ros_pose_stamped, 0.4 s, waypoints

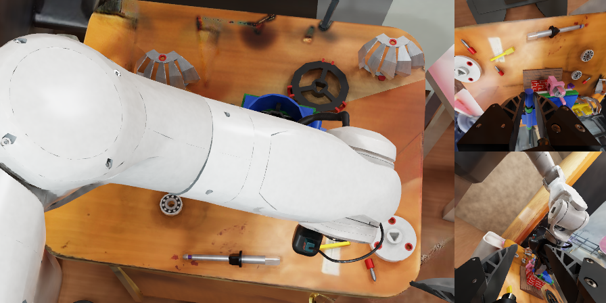R 204 -189 215, 37 93 8, 69 -33 64, 51. L 389 -94 111, 35 6 -94, 26 95 16, 13. Camera 95 19 924, 39 -1 -92, -2 -100 0
right_pose: {position: {x: 0.2044, y: -0.1886, z: 0.2155}, orientation: {x: -0.398, y: -0.551, z: -0.711, w: 0.179}}
right_gripper: {position: 0.0509}
left_pose: {position: {x: 0.3892, y: -0.0940, z: 0.1107}, orientation: {x: 0.143, y: 0.973, z: 0.056, w: 0.170}}
left_gripper: {position: 0.0135}

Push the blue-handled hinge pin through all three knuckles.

right_pose: {position: {x: 0.2042, y: -0.1890, z: 0.2151}, orientation: {x: -0.398, y: -0.551, z: -0.711, w: 0.179}}
right_gripper: {position: 0.0510}
left_pose: {position: {x: 0.3941, y: -0.0958, z: 0.1097}, orientation: {x: 0.142, y: 0.974, z: 0.057, w: 0.168}}
left_gripper: {position: 0.0000}
